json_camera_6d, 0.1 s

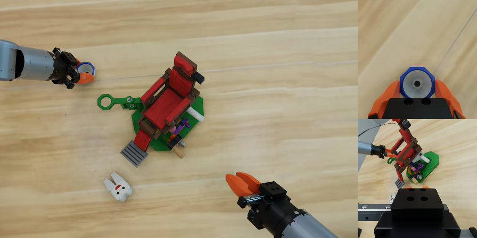R 102 105 563, -50 -43 75, 83 -2 55, 18. L -237 -120 792, 38 -5 92, 66 72 -23, 46. Camera 756, 0 -30 -95
{"right": {"position": [0.102, 0.105, 0.563], "rotation": [0.224, -0.902, -0.369, 0.835, -0.018, 0.550], "gripper": 0.018}, "left": {"position": [-0.237, -0.120, 0.792], "rotation": [0.652, -0.693, -0.309, 0.655, 0.719, -0.231], "gripper": 0.046}}

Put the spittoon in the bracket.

{"right": {"position": [0.102, 0.105, 0.563], "rotation": [0.224, -0.902, -0.370, 0.835, -0.018, 0.550], "gripper": 0.019}, "left": {"position": [-0.237, -0.122, 0.787], "rotation": [0.651, -0.693, -0.308, 0.656, 0.719, -0.230], "gripper": 0.032}}
